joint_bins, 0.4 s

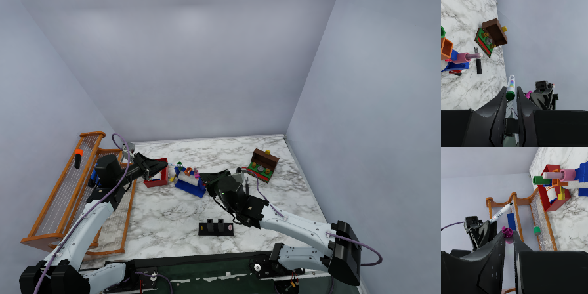R joints 54 65 49 3 31 88, 281 -17 288, 90 39 -21, -14 -20 -97, 11. L joints -4 70 56 2 44 -65, 343 142 301, 67 -73 -16, -11 -30 95, 11. Camera -111 -68 879, 67 -4 -74, -8 -100 -2

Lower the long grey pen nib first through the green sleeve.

160 159 168 52 164 142 0 117 148 182 66 103 189 0
